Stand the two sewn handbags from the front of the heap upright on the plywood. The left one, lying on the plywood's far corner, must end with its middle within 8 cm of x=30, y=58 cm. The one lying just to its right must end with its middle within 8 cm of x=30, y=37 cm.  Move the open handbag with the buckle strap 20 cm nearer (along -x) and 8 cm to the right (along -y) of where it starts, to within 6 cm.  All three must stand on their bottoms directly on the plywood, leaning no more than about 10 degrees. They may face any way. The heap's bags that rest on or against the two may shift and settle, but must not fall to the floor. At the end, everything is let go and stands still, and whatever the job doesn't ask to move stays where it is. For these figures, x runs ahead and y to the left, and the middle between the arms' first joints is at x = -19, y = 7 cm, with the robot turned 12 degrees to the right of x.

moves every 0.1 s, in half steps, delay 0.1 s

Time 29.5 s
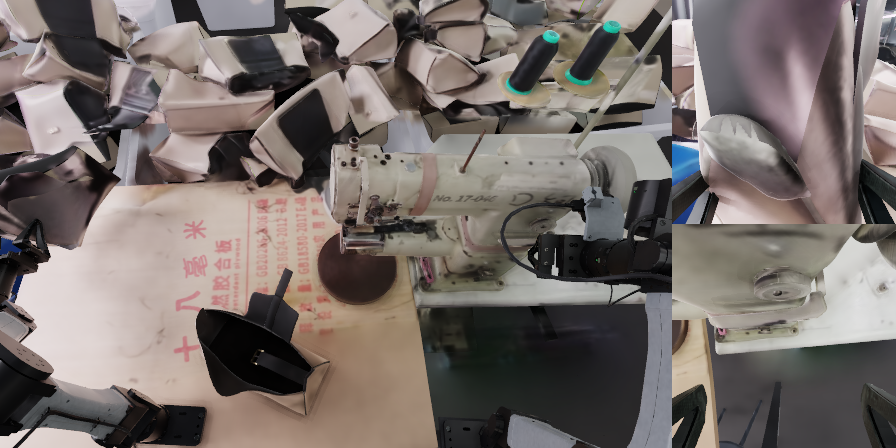C561 R599645317503589545600500494099 L345669343488507599598488513088

L515550465495502538490
L513574469492500523490
L509594473491498509490
L504608478488496495490
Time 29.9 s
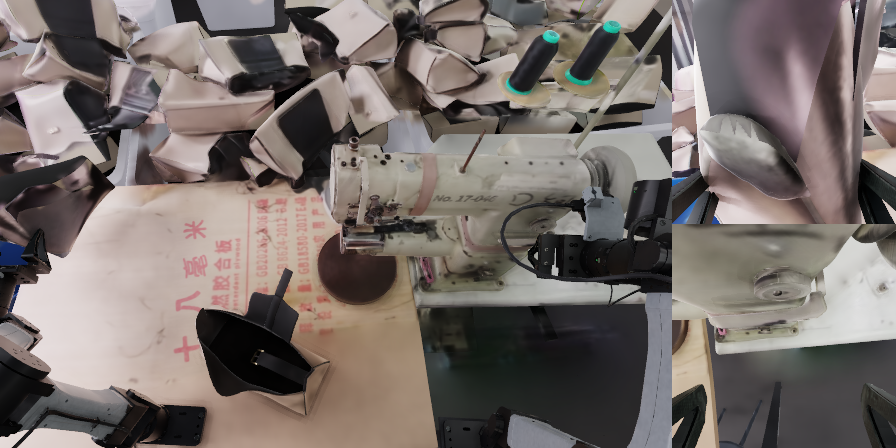C561 R599645317503589545600500494099 L347668339491500600599513509088

L502610480487494487490
L500596482489492485490
L499578484489492485490
L499574484490492483490
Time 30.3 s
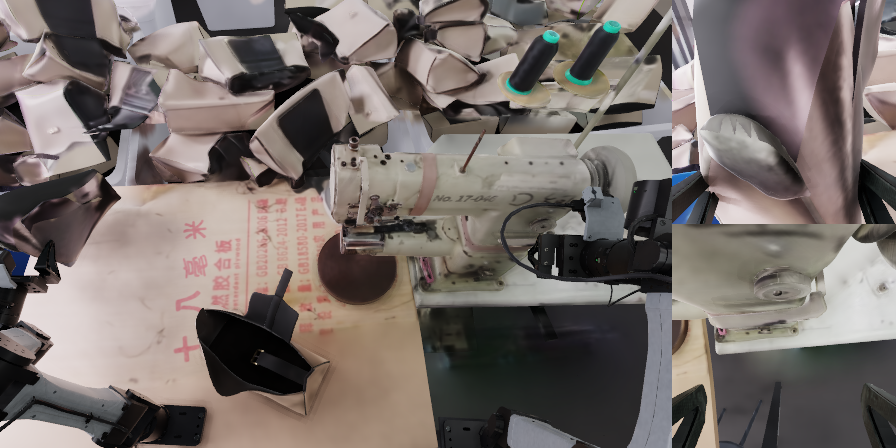C561 R599645317503589545600500494099 L348676338492500600598517508088

L499572484489492485490
L499576484490492483490
L501576484490492483490
L501574484491492483490
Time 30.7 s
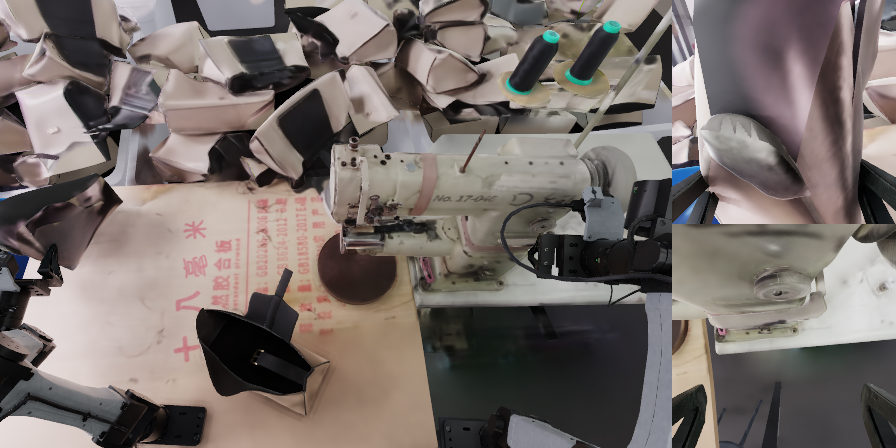C561 R599645317503589545600500494099 L348679337493500600598518507088

L502572482491490483490
L502568482490490481490
L501562484490490481490
L501556486490490483490
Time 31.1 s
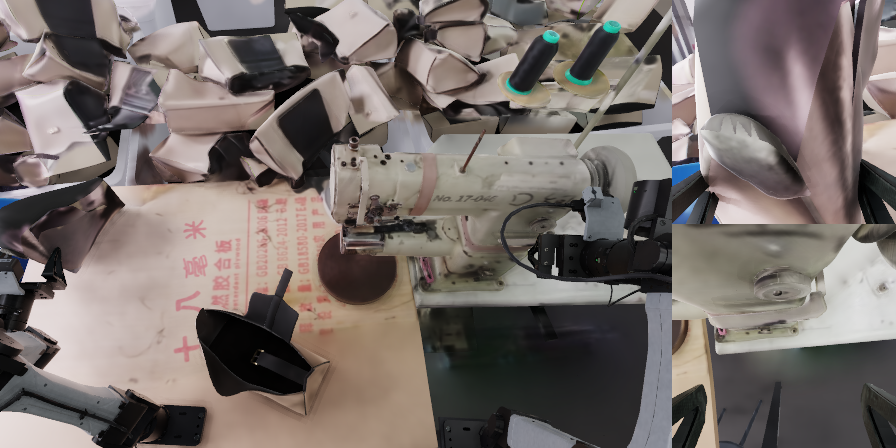C561 R599645317503589545600500494099 L348682337493500600598518507088

L501556486490492483490
L501554486490490483490
L501554486490490483490
L499544490491492485490
L497530494495494491490
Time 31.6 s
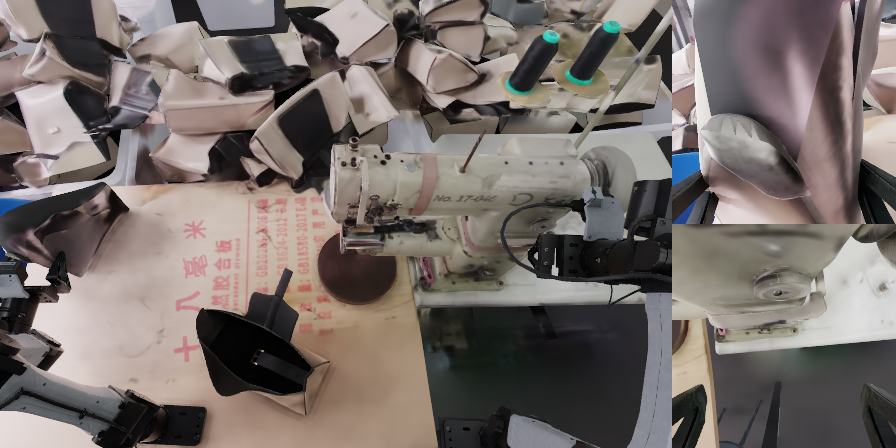C561 R599645317503589545600500494099 L349685336492502600599515507088

L497526494495494491490
L498520496497496494490
L500516498496496496490
L500514500
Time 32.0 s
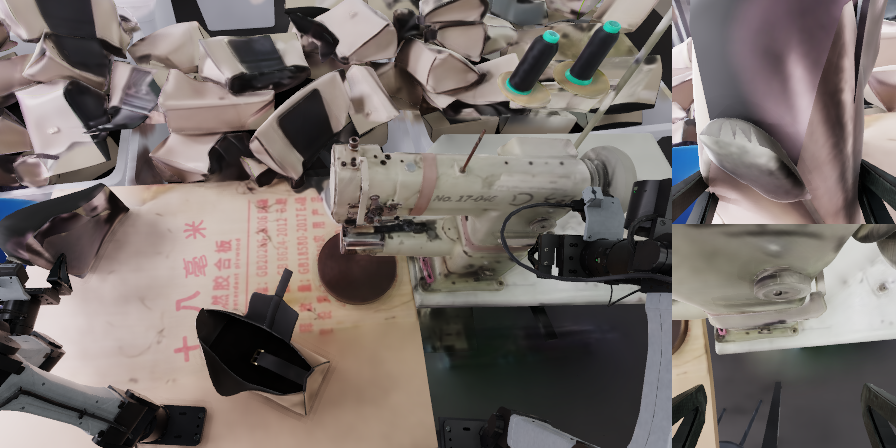C561 R599645317503589545600500494099 L349687335491503600599513509088

L500514500
L498512500
L496512500
L496512500
L496512500
L496512500
L498512500
L498512500
L496512500
L496512500498496498514
L498512500498496498511
L498512500498498496509
